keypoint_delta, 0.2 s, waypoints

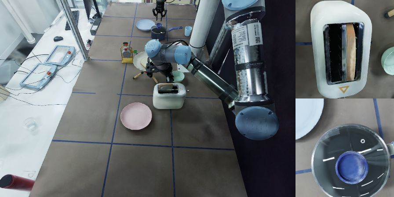R 117 790 1490, -1 100 0, 97 0 -23, 40. L 153 705 645, 41 88 23, -3 -23 97, 20. Camera 1008, 1 82 57, 100 -1 0

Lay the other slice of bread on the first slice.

R500500500495500501504500499 L490514503501501496501499505
